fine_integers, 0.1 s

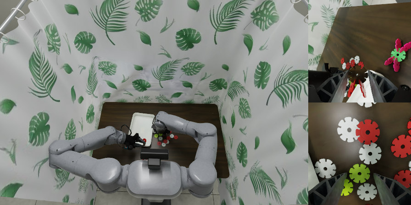R 388 -27 12, -1 0 -100, -32 -95 0, 41. L 274 93 116, 0 -81 -59, -42 53 -74, 31. Camera -122 -12 1320, 52 3 -85, 3 -100 -1
38839,-2745,1224,30989,-5089,-84,4053,27381,9304,11570,5679,-25793,13158,3058

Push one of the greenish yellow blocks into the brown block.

38751,-2664,1005,31003,-4975,-86,2374,27387,9316,11558,5682,-25793,13157,2420
